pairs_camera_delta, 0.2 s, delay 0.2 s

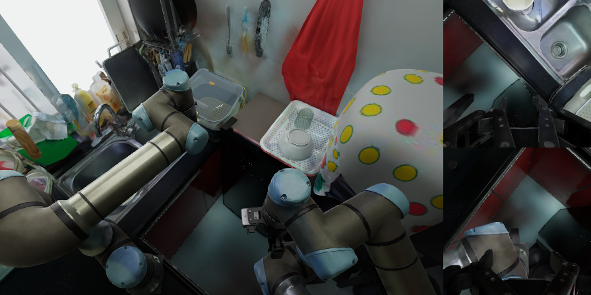R 139 253 711, 3 57 82, -4 -82 57, 87. L -117 -36 965, 4 50 87, -16 -85 50, 40. Camera 1229, -3 -57 -82

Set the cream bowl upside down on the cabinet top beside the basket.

R: rotation rx=+0.1 ry=-0.1 rz=-0.1 grip=+1 | L: position x=-113 y=+24 z=+48 rotation rx=-3.8 ry=+6.2 rz=+21.3 grip=-1
